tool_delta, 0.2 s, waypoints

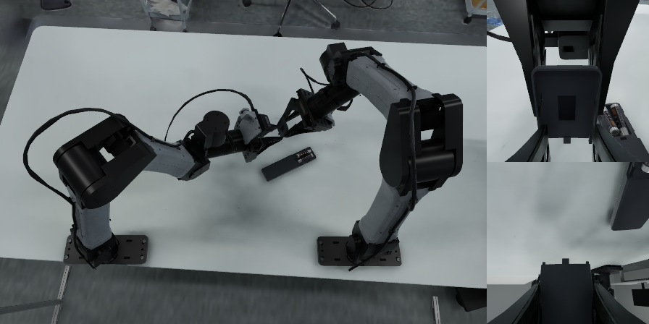R 107 719 344, -68 70 -22, 31 0 -95, 37. L 77 731 332, 92 25 30, 32 -2 -95, 31. Camera 817, 0 94 33, 100 0 0

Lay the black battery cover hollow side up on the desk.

R497500500498497500483 L495498502501499500518
